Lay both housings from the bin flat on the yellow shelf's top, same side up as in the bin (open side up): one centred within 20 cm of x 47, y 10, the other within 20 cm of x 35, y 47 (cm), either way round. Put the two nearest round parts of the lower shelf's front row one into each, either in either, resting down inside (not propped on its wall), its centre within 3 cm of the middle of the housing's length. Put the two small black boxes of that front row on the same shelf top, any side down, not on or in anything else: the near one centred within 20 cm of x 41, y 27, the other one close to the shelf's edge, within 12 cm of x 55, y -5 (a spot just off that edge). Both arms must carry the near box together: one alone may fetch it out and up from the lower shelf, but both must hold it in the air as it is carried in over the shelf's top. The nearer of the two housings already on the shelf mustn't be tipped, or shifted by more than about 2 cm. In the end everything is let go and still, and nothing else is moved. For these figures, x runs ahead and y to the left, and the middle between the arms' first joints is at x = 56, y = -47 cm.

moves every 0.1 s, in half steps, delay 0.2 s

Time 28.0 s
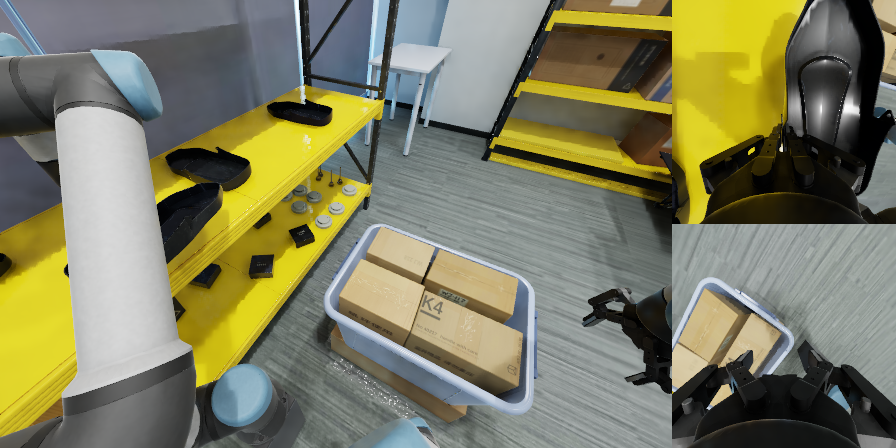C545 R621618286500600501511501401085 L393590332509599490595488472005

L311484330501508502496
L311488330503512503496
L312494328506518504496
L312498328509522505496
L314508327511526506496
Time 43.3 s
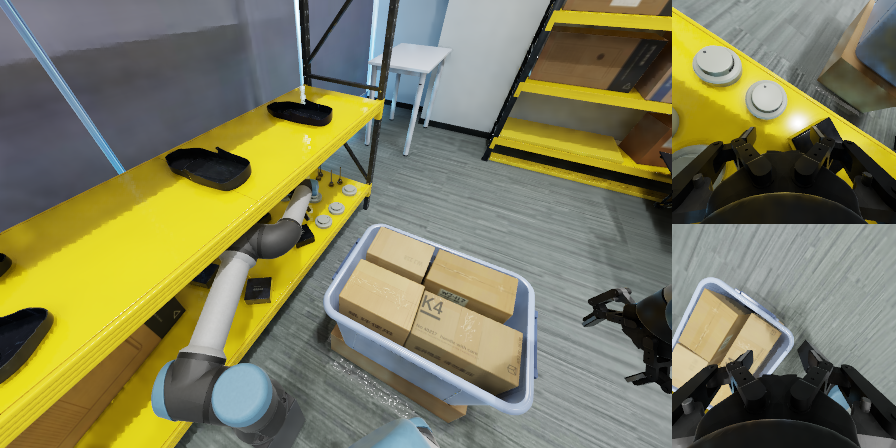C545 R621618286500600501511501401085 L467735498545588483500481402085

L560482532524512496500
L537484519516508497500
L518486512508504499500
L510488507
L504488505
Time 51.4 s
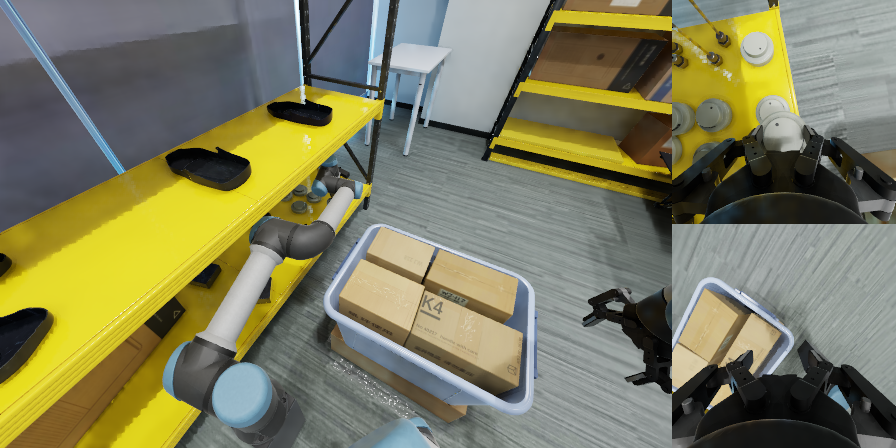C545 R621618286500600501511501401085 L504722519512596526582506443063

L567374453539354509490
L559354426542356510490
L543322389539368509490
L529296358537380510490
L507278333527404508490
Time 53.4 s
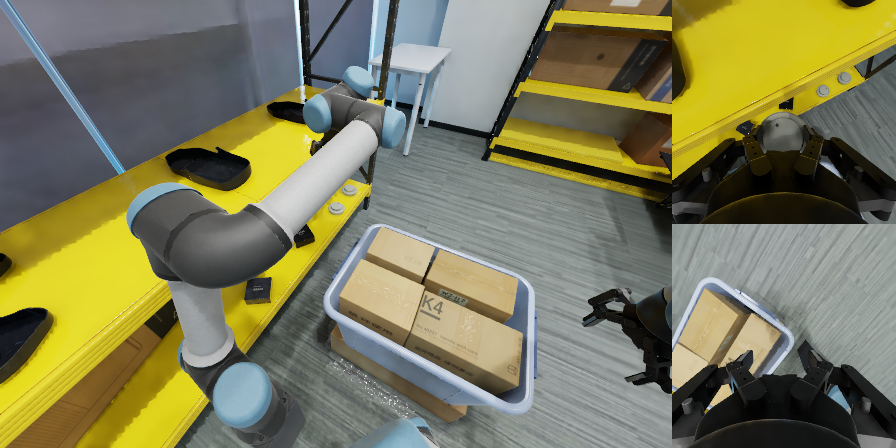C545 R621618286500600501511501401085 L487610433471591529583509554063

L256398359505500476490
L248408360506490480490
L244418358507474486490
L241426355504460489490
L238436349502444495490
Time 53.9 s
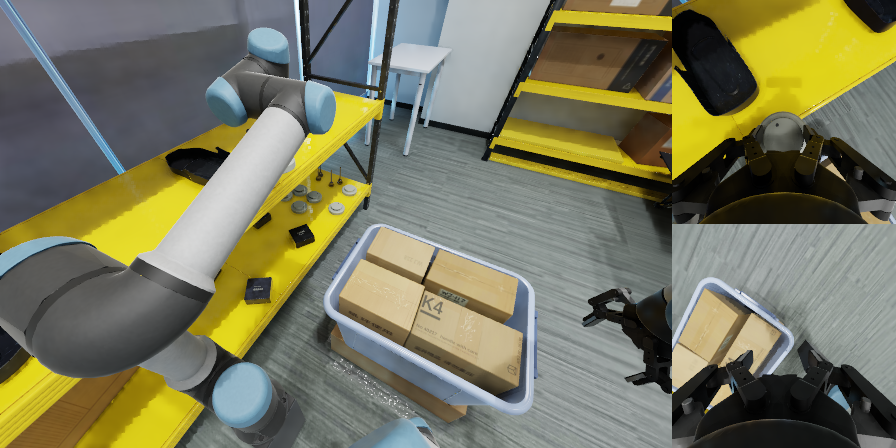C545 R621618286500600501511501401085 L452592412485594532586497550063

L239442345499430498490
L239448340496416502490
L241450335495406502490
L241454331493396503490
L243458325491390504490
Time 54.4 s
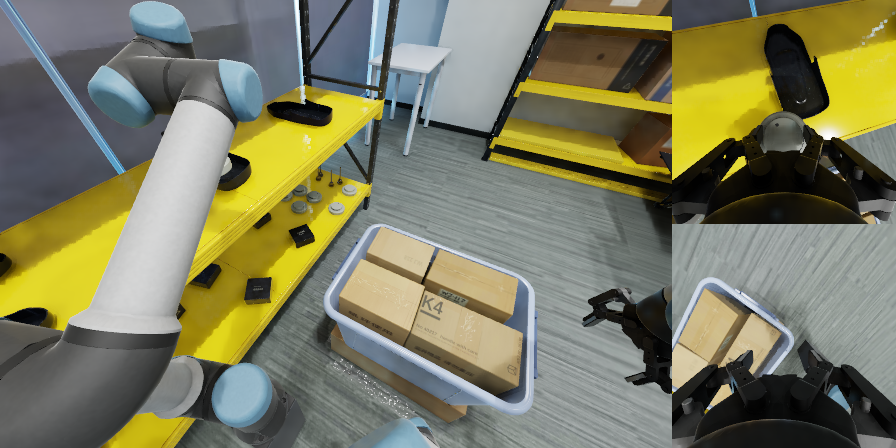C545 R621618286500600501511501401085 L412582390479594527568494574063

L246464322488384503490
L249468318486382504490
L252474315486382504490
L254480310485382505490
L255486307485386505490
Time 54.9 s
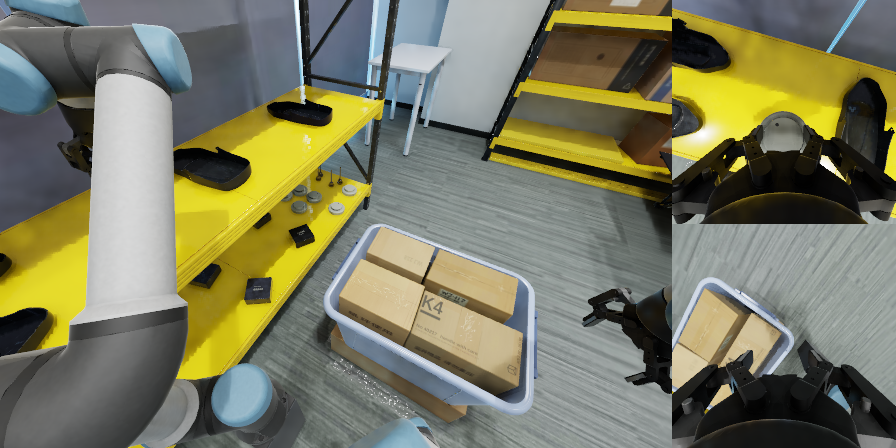C545 R621618286500600501511501401085 L373576364467594506517499599063

L257490304485388505490
L258498301486390508490
L260504300487392510490
L265518300491396515490
L270530302492400517490
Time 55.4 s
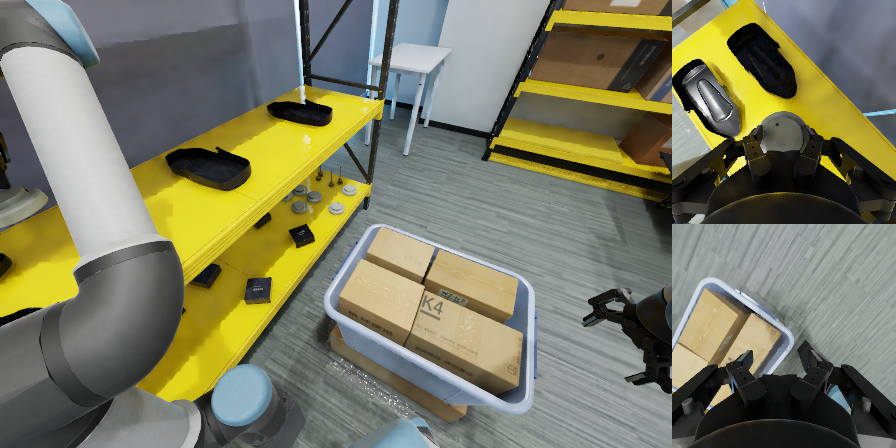C545 R621618286500600501511501401085 L333573333470593477453507588063

L293552319496410519490
L312570334496420519490
L355586372498438516490
L392596406499454512490
L432586440499472507490
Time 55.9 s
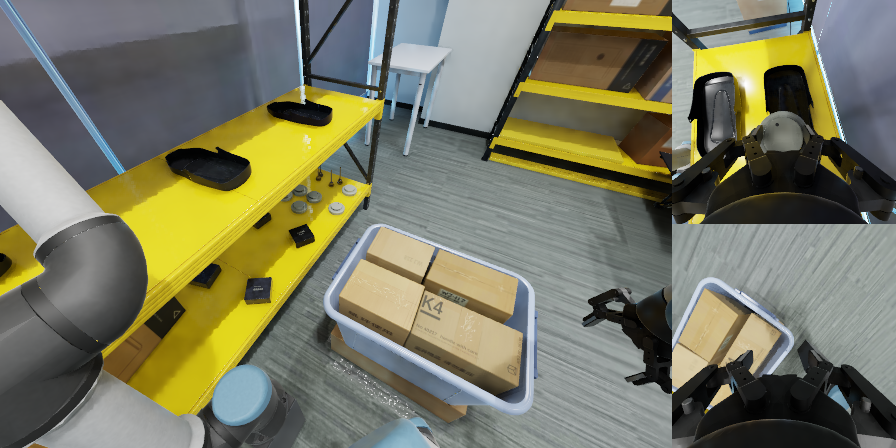C545 R621618286500600501511501401085 L304578308476590463420503559063

L460574465499484503490
L478554481498492501490
L489534490
L495520493
L498510496
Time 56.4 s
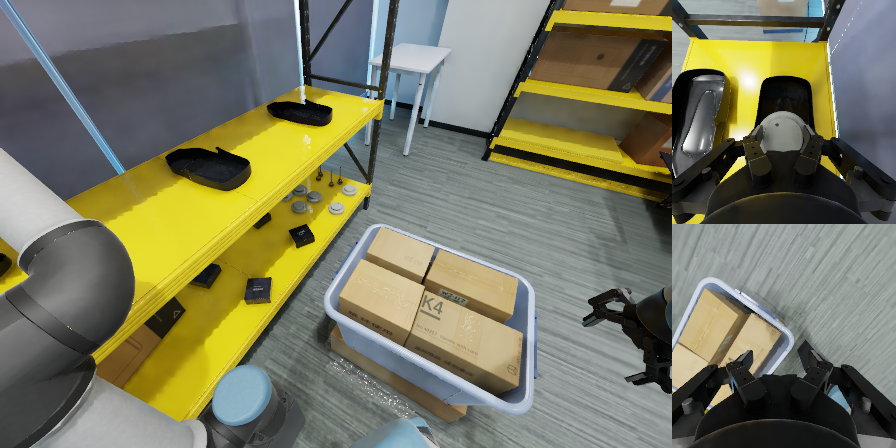C545 R621618286500600501511501401085 L294589299479589459412500547063

L498504496
L498502496
hold
hold
hold
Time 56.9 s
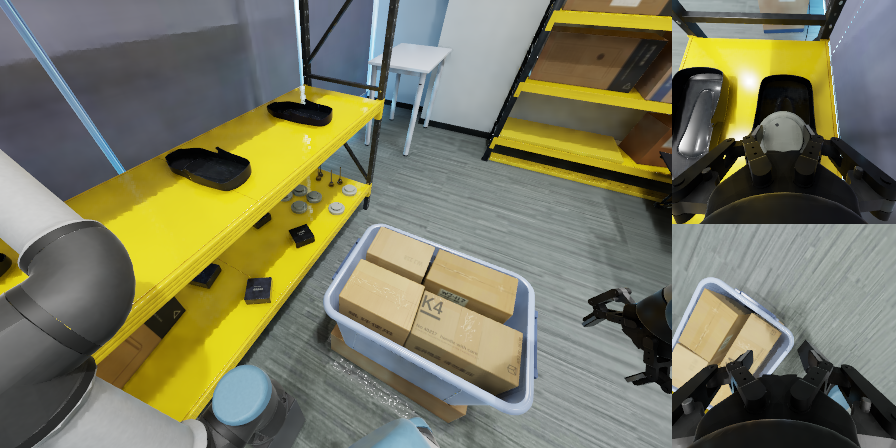C545 R621618286500600501511501401085 L293591299479588458411500546063

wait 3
L500516500
L500532500
L500556500
L499576498
L499580498
L500578500
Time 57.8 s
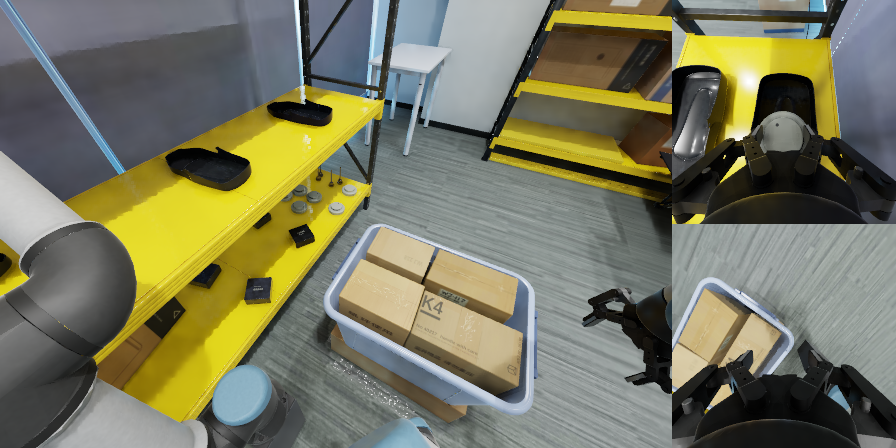C545 R621618286500600501511501401085 L293595299479588458411500546063

L500566500
L500554500
L500538500
L500524500
L500514500
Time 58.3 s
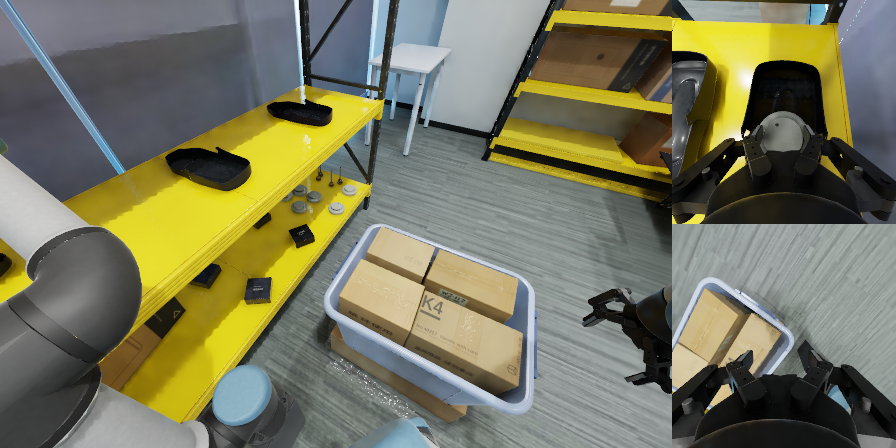C545 R621618286500600501511501401085 L293605298479588458411500546063

L500508500
L501508502
L501508502
L501508502
L501508502
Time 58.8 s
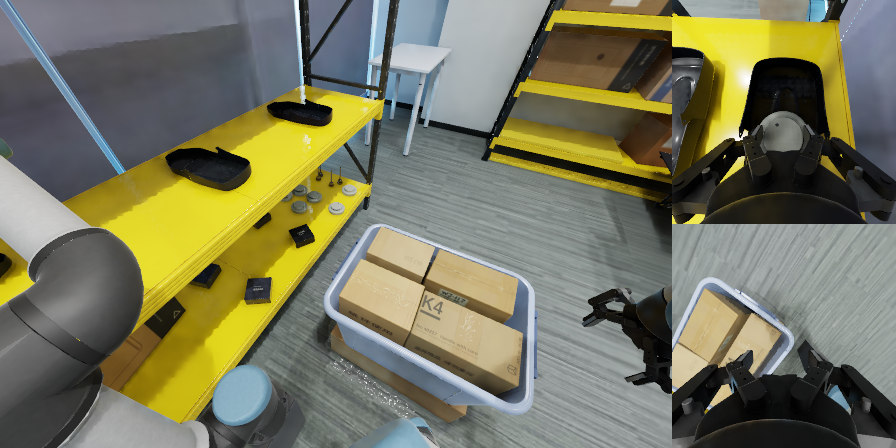C545 R621618286500600501511501401085 L293607298478588459411499546063

L501508502
L501508502
L501508502
L501508502
L501508502
L501506502499500498522
L501506502499500498522
L501488502499500498522
L501470502499500498522
L513432510498506495521
L525400517496512491507
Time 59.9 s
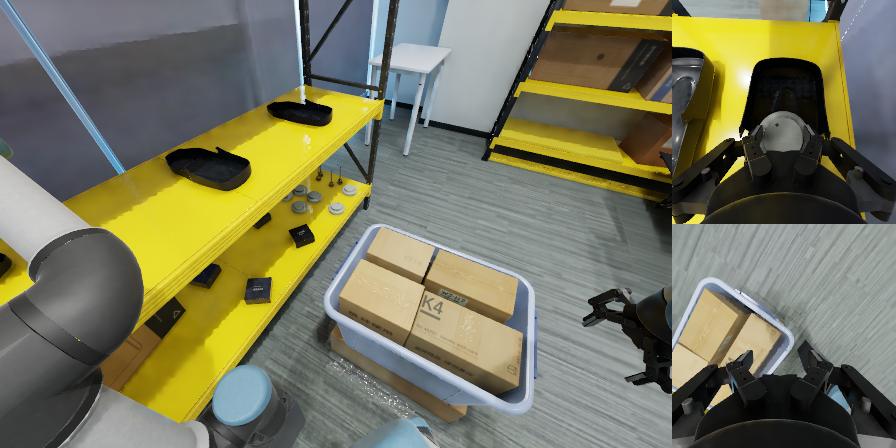C545 R621618286500600501511501401085 L293606298478588459411499546071

L577394549490532478500
L623400579484550468500
L667426605481568456500
L699448622478580451500
L714472628479586448500
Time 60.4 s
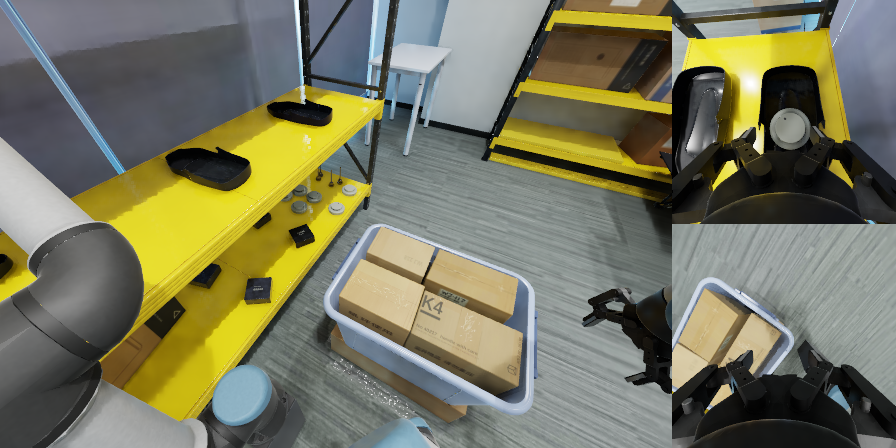C545 R621618286500600501511501401085 L303591304481588457419510557084

L725488632479590448500
L729502630480590450500
L733510631483592451500
L732518629484592455500
L734522628487592456500
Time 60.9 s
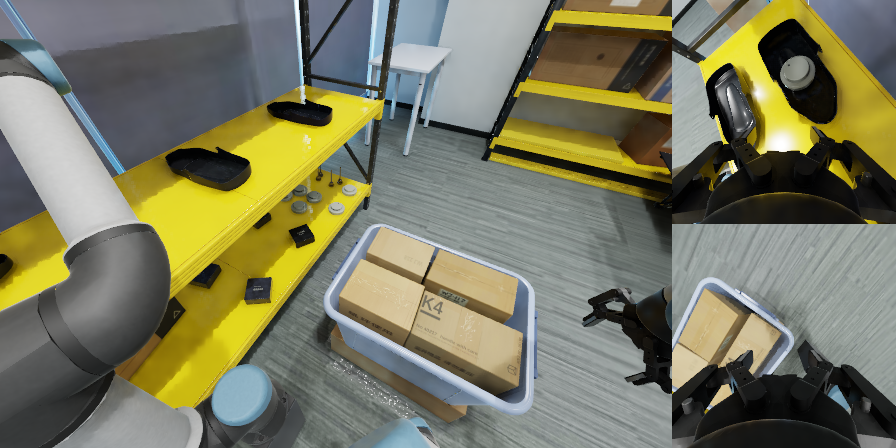C545 R621618286500600501511501401085 L336588324484588456457534584084

L733526626488592459500
L734528624491592460500
L734532624493592464500
L735534621492594466500
L735536621491594471500
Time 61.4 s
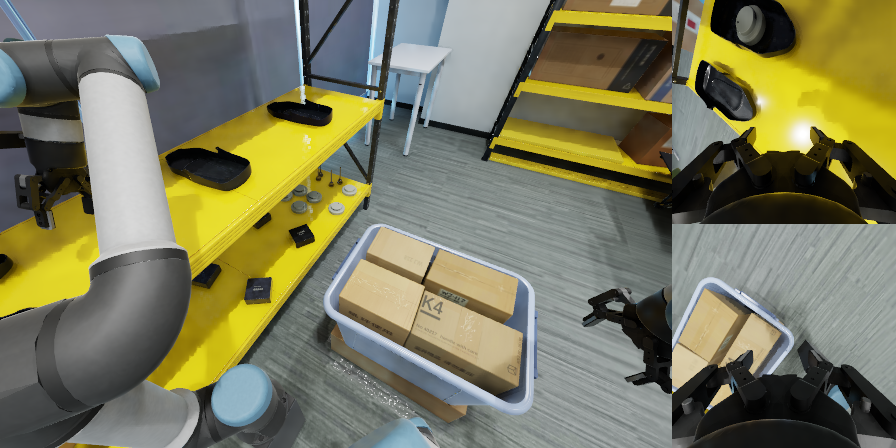C545 R621618286500600501511501401085 L370591343483590459508543590084

L735538621493594475500
L735542621492592482500
L733546622490590487500
L732552623486586498500
L730558623484582507500
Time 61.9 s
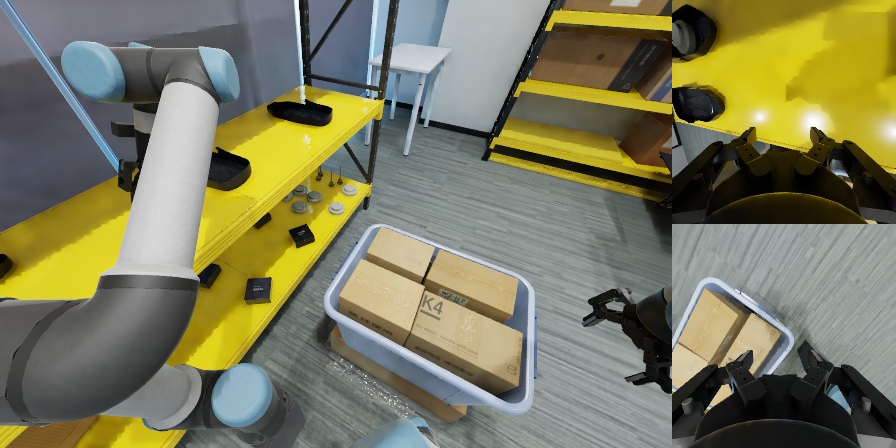C545 R621618286500600501511501401085 L401596360477591465550542576084

L724566626480574524500
L721574627479566536500
L711586634483552549500
L703596637488540558500
L691608645498526560500
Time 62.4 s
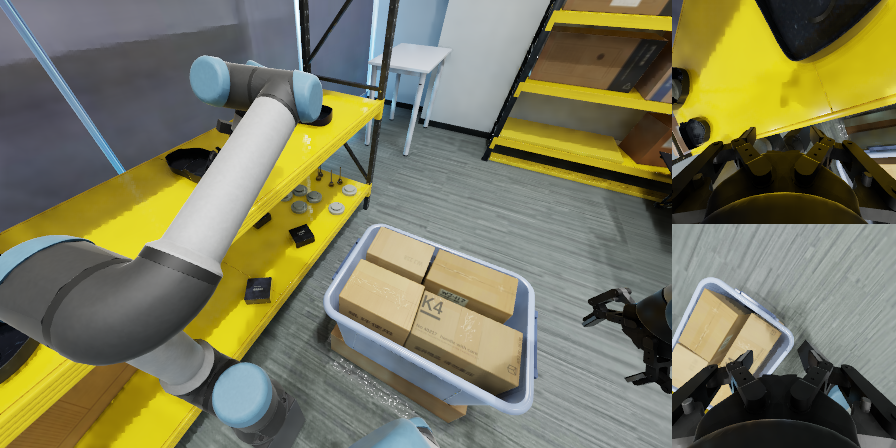C545 R621618286500600501511501401085 L437606381455585471573553543084

L683620651507516560500
L669632659513510553500
L657642667518506545500
L642650673517506534500
L629656677515506524500
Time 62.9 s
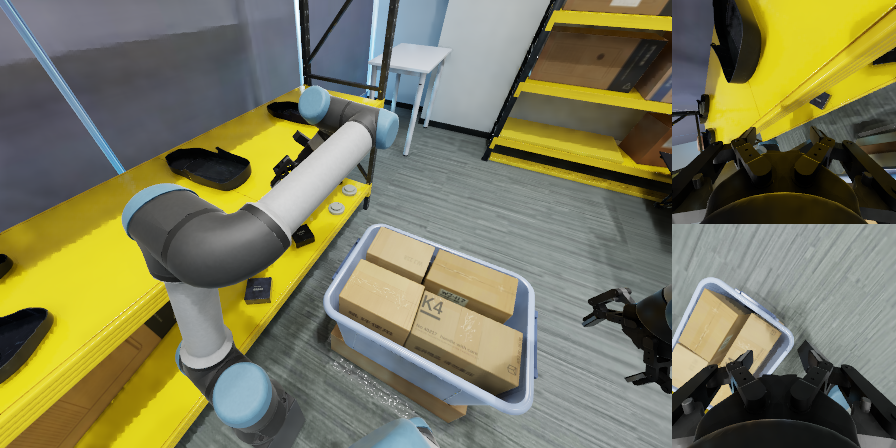C545 R621618286500600501511501401085 L461620401432569477560571537084

L618662682513510514500
L606666685508514508500
L597670689504520500500
L590672692501526497500
L582674694497530493500
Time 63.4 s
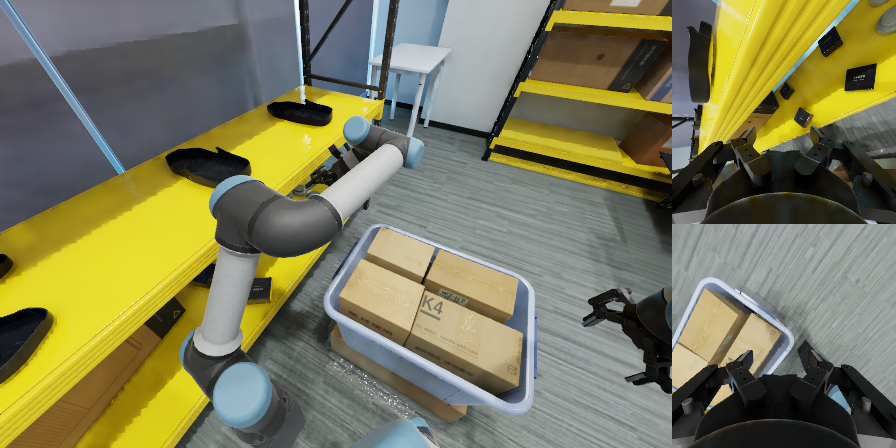C545 R621618286500600501511501401085 L480643428423562485552575541084

L574674697495534489500
L568676697494536487500
L564676699495538483500
L560678699497540479500
L556678700498542477500
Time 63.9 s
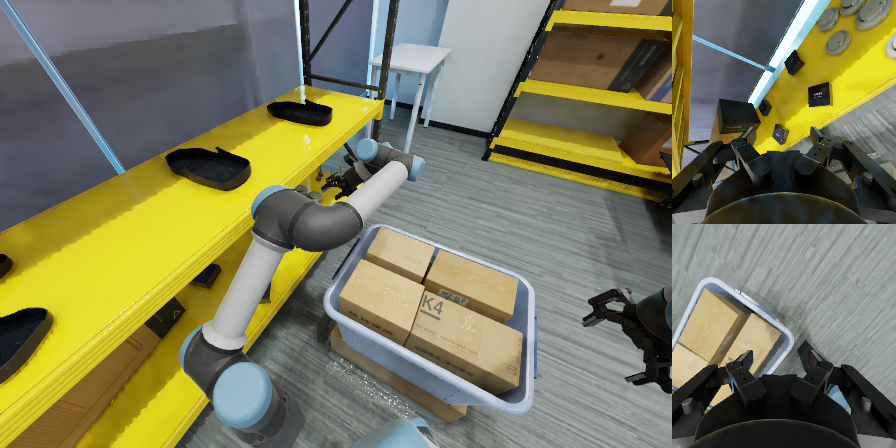C545 R621618286500600501511501401085 L492667457424565497561572531084

L550678701501544469500
L545680701503546462500
L537680702508548448500
L529682704510552434500
L520676697516558423500
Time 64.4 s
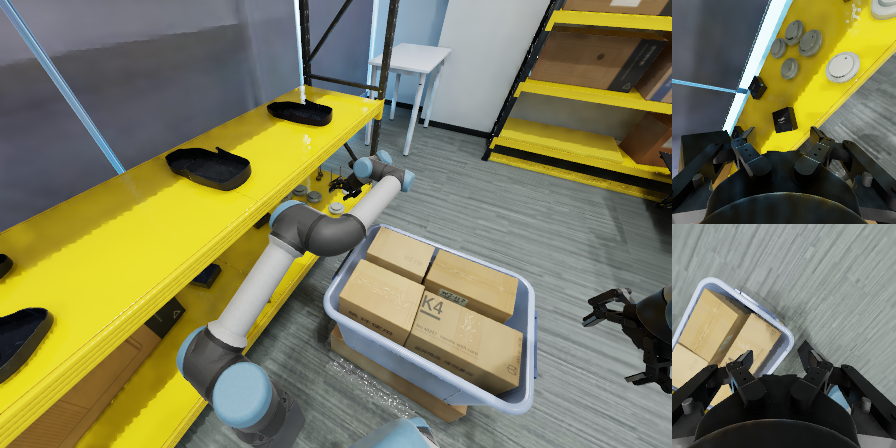C545 R621618286500600501511501401085 L501693488436576512577562516084

L512672689520564412500
L503654665530568415500
L498636643538572418500
L492612606545568430500
L488592576550564441500
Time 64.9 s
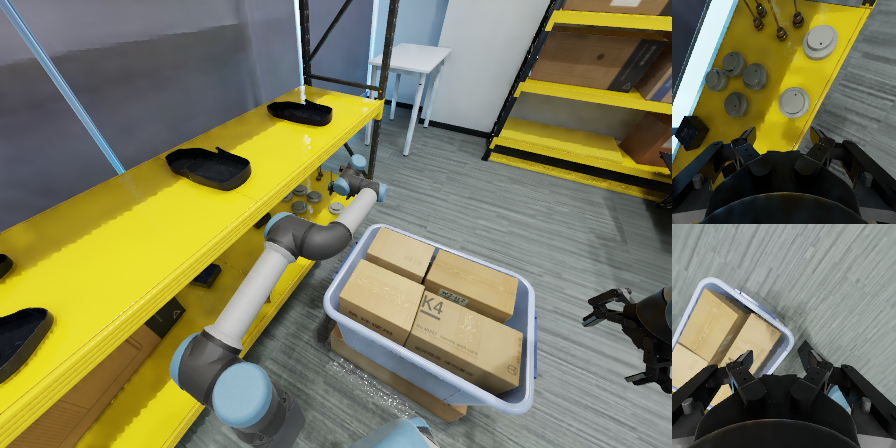C545 R621618286500600501511501401085 L504720519483592535597521491084

L485572544550554454500
L484556523548546465500
L485542506540536476500
L488534497530526484500
L492528492520518491500
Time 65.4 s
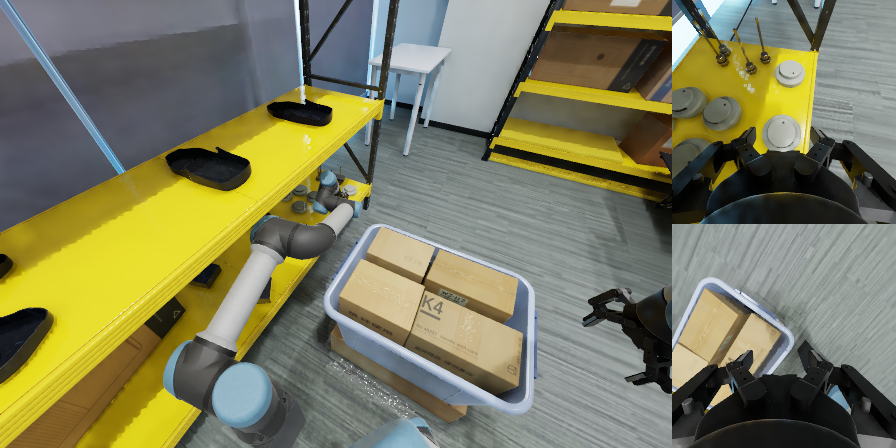C545 R621618286500600501511501401085 L502730529518581556595501467084

L494524492511510495500
L497522493505506498500
L499520494
L500520496
L500518496
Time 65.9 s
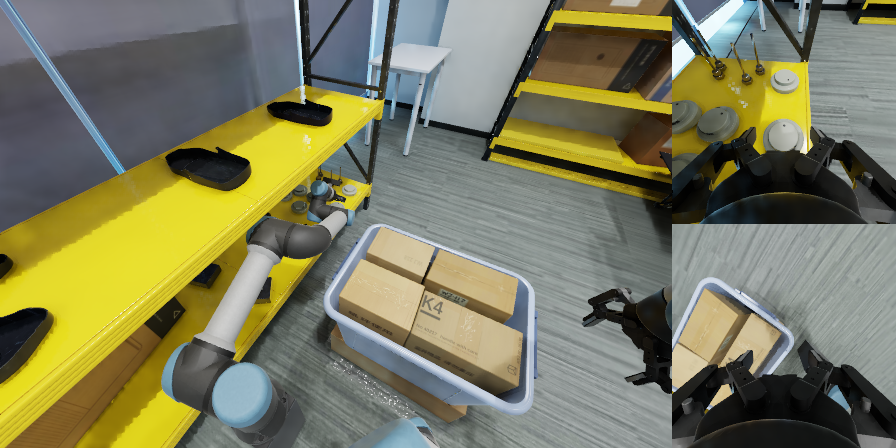C545 R621618286500600501511501401085 L501731529528573563591500459084

L500518496
L500512496
L501508497
hold
hold
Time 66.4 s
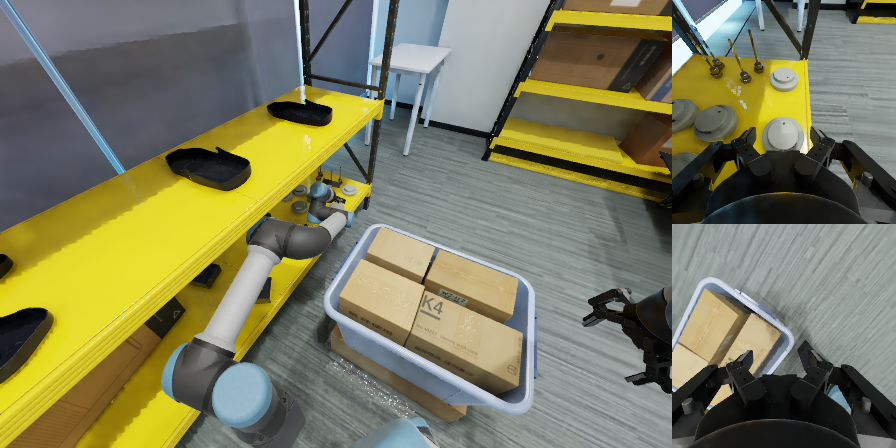C545 R621618286500600501511501401085 L501733529529573562591500458084

hold
L501496502
L501496502
L501496502
L501496502
L501496502
L501496502
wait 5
L502506505
L505512511
L508528518
L511544524
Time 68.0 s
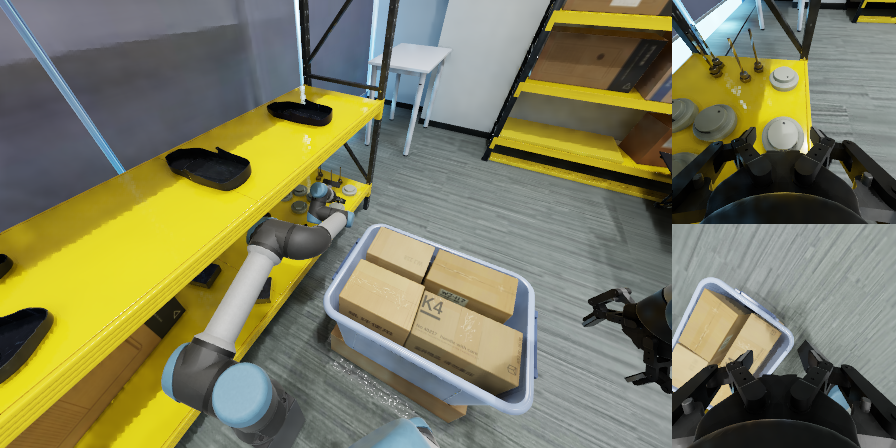C545 R621618286500600501511501401085 L501733529528573562591500458084

L511552526
L511558524
L511550519
L508542514
L509532509
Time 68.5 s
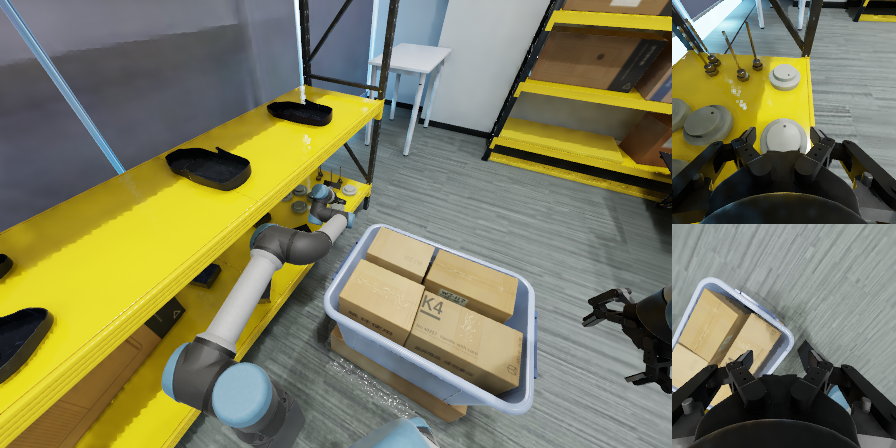C545 R621618286500600501511501401085 L502739533528573562591500459084

L507526506
L505520502
L504514500
L504510500
L504508498
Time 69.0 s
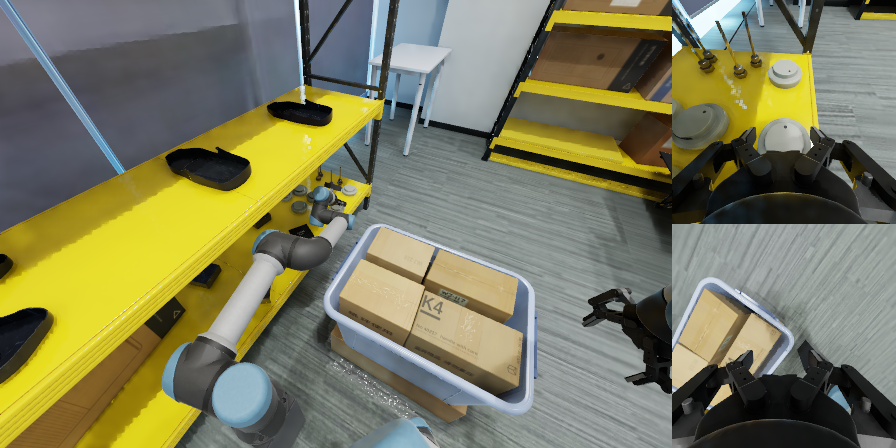C545 R621618286500600501511501401085 L503743534528573562591500459084

L504506498
L504504498
L504504498
L502502499
hold
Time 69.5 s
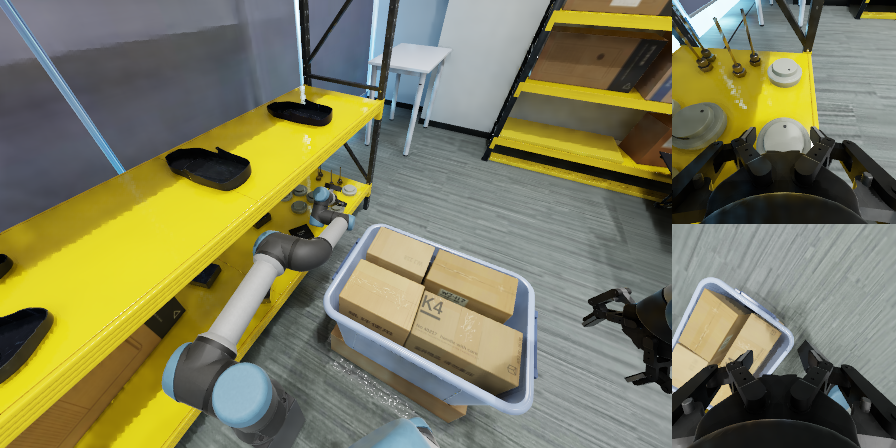C545 R621618286500600501511501401085 L503744534528573562591500459084

hold
L500498500500500500460
L498498501500500500460
L498498501500500500460
L497496499
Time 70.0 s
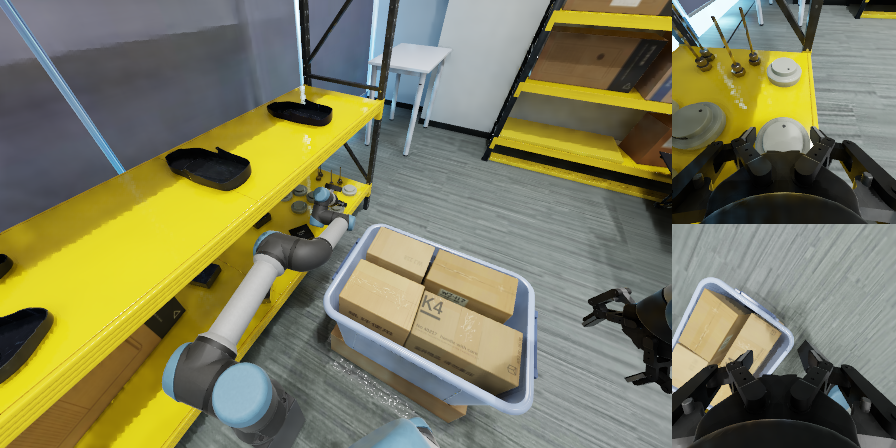C545 R621618286500600501511501401085 L503744534528573562591500458084

L497496499500500500460
L499496498500500500460
L496486495500500500460
L495478493500500500460
L492458486
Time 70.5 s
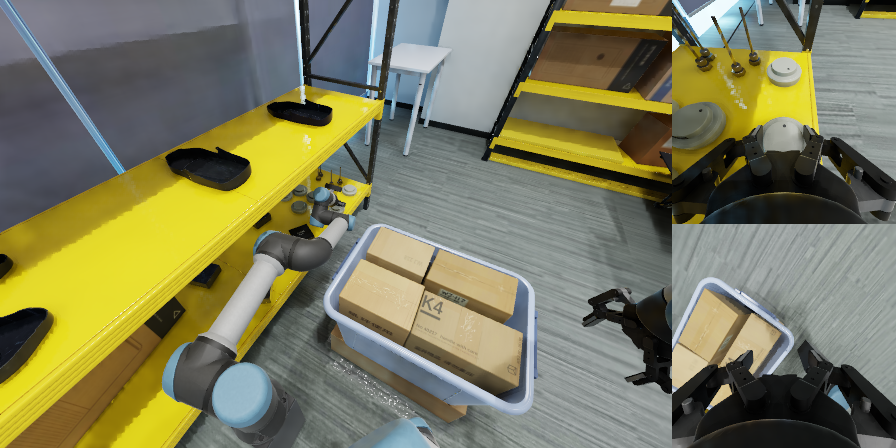C545 R621618286500600501511501401085 L503744534528573562591500458063

L489440481
L487432482
L487430482
L490444487
L492458492
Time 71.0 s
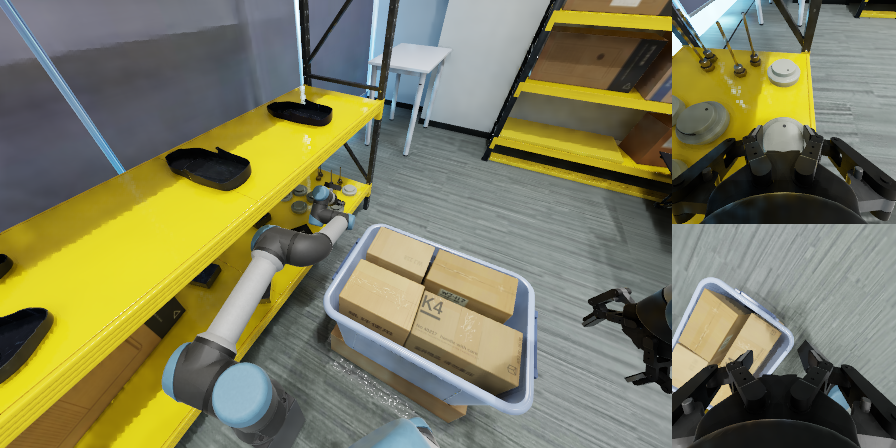C545 R621618286500600501511501401085 L502740531528574561591500458063

L493468499
L495476502
L495480502
L495482504
L497488503
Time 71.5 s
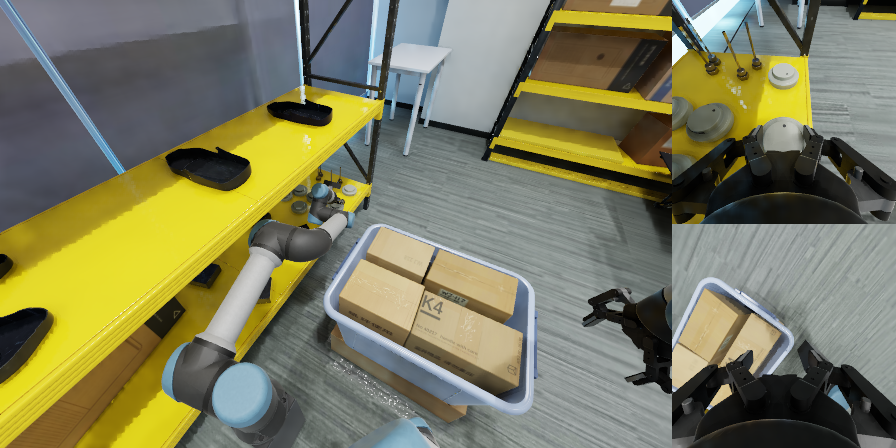C545 R621618286500600501511501401085 L502736530528574561591500458063

L499492503
hold
hold
hold
hold
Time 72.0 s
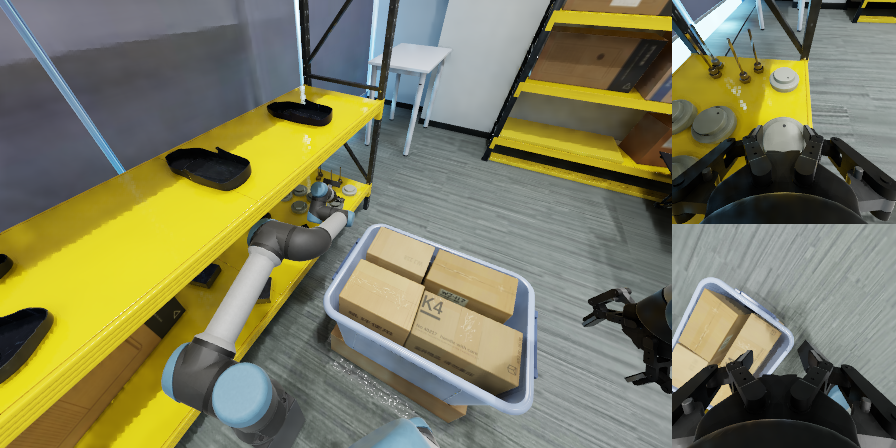C545 R621618286500600501511501401085 L501734530528573562591500458063

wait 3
L500504500
L499506498
L499506498
L499506498
L499506498
L505494502493490499490
L509482505488482499490
L521452508480460500490
L533420510472442501490
L544378500474418505490
L552344490475400509490
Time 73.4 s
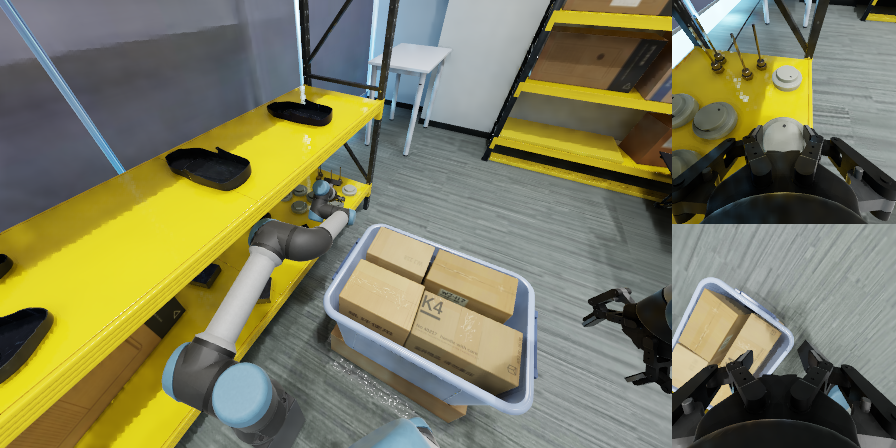C545 R621618286500600501511501401085 L502733531524576560594498466063

L558316463488390518490
L562296437501384528490
L557284407512394532490
L553274382520404535490
L541272361520424530490
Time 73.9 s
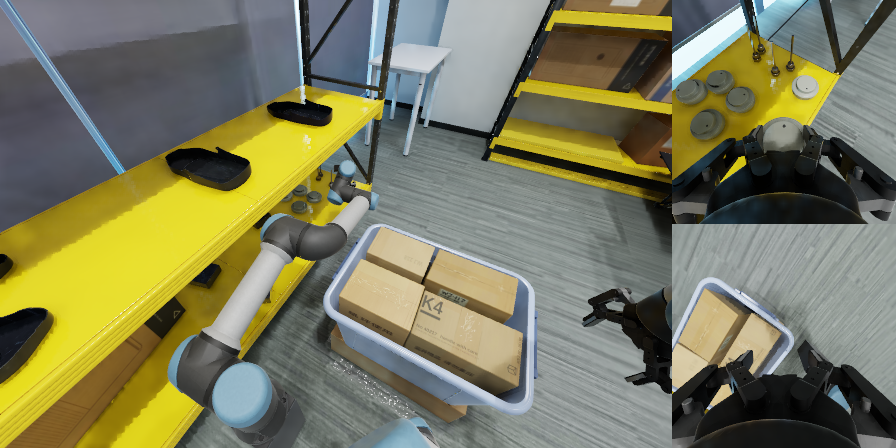C545 R621618286500600501511501401085 L509711526483583553597505522062

L529274349519440524490
L514278340513458514490
L503284334508472508490
L491288331502484499490
L483294328498494496490
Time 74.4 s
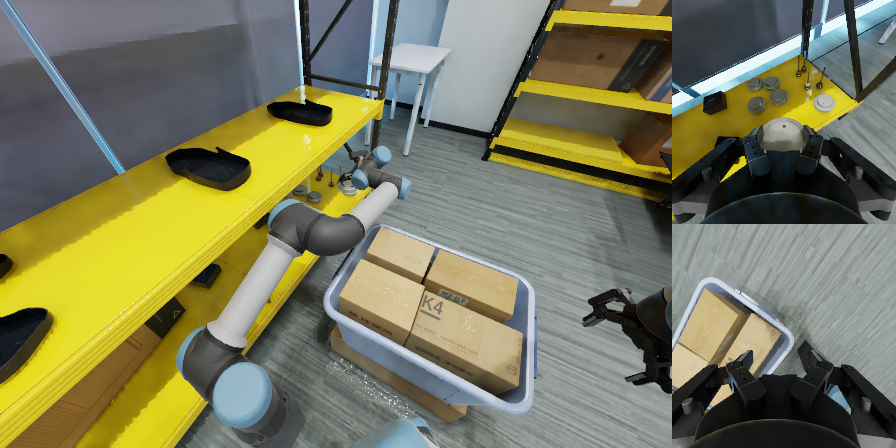C545 R621618286500600501511501401085 L514682508456575549583514553062

L473298326497504493490
L468302324495510489490
L459304324495516489490
L454308321494520487490
L442310325496524486490
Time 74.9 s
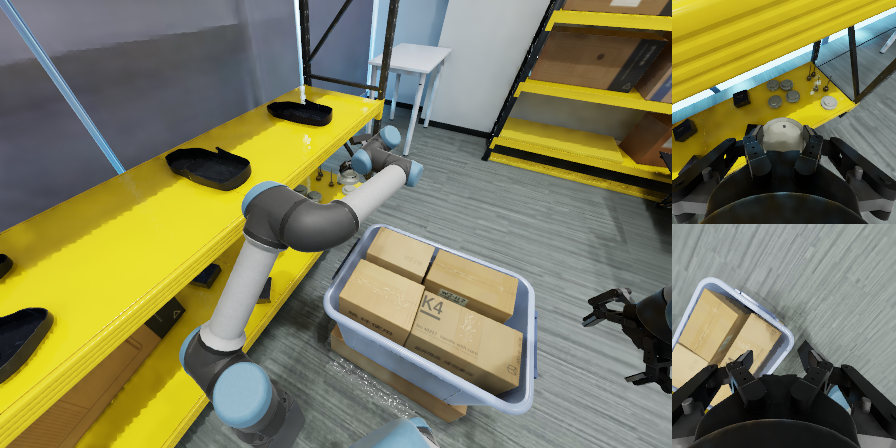C545 R621618286500600501511501401085 L512651483456576547582513556062

L433314324496528486490
L416320330497532484490
L400326334497536484490
L377338342499540483490
L356350349499544483490
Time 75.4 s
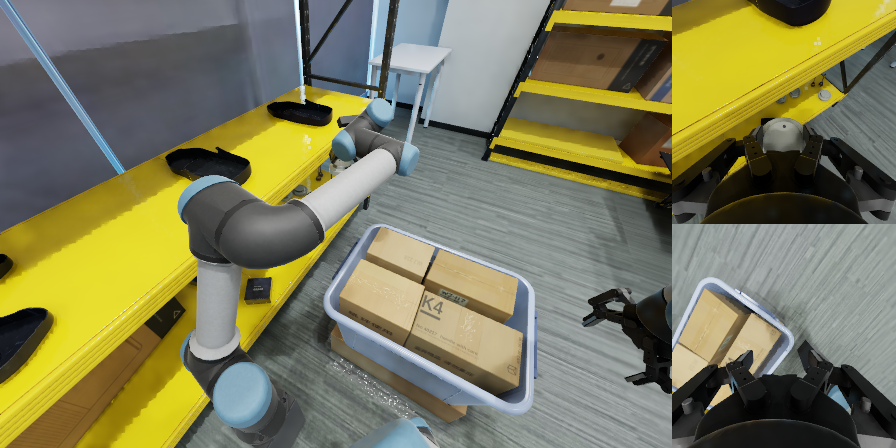C545 R621618286500600501511501401085 L501621455469581550590508543062

L334368357502546484490
L320384361502548484490
L310400363502544486490
L303412362505540487490
L301422358505528491490
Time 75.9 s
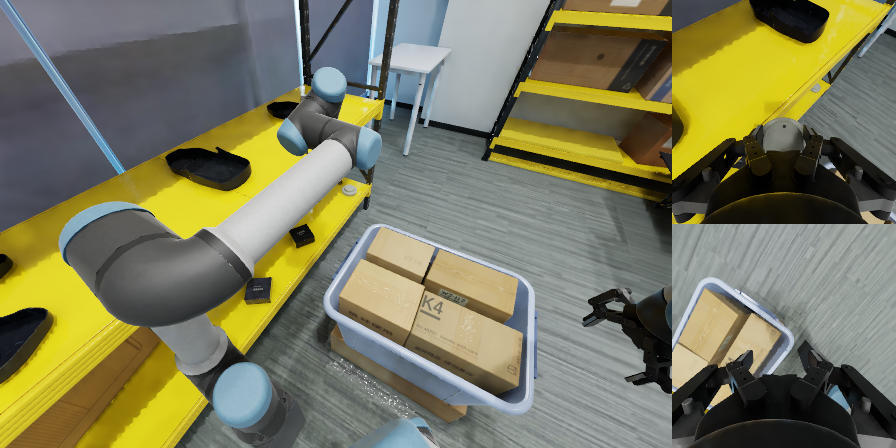C545 R621618286500600501511501401085 L481602436486583554597501523062

L299428353507516495490
L300436346504500498490
L300442341503486501490
L303448333502470504490
L304452329500458504490
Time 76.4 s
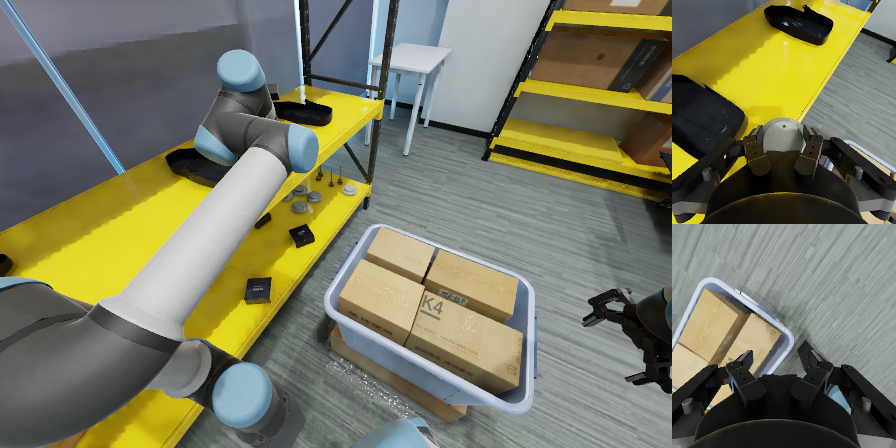C545 R621618286500600501511501401085 L448589413497582557599496511062

L308456323498446505490
L309460320496436506490
L311464315496428506490
L313466311496420506490
L318466307497412503490
